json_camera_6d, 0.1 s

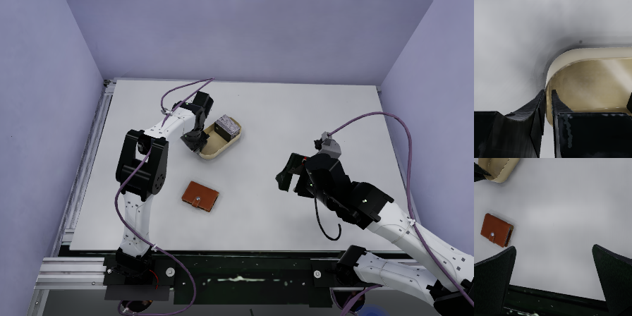R 157 58 850, -28 -35 90, 91 20 36, 86. L -143 -30 1090, -20 26 95, 72 -62 32, 6. Camera 957, 4 -51 -86
{"right": {"position": [0.157, 0.058, 0.850], "rotation": [0.300, -0.917, -0.261, 0.913, 0.198, 0.356], "gripper": 0.086}, "left": {"position": [-0.143, -0.030, 1.090], "rotation": [-0.670, -0.739, 0.063, 0.715, -0.621, 0.320], "gripper": 0.006}}

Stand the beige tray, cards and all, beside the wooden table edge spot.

{"right": {"position": [0.157, 0.058, 0.850], "rotation": [0.300, -0.917, -0.261, 0.913, 0.198, 0.356], "gripper": 0.086}, "left": {"position": [-0.144, -0.024, 1.093], "rotation": [-0.670, -0.738, 0.077, 0.717, -0.617, 0.323], "gripper": 0.005}}
